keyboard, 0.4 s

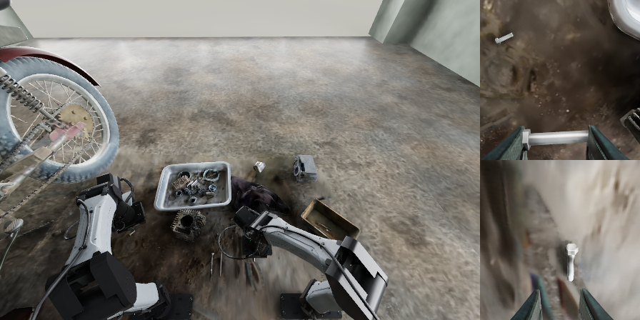R 49 775 201, -10 99 -7, 99 10 2, 27. L -385 683 282, -3 99 10, 87 -3 49, 41. Camera 825, 0 75 66, 100 0 0

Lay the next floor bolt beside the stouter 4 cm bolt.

R> d48 r18 w17 q8 l2 L> d54 f1 s11 k1 e14 x41
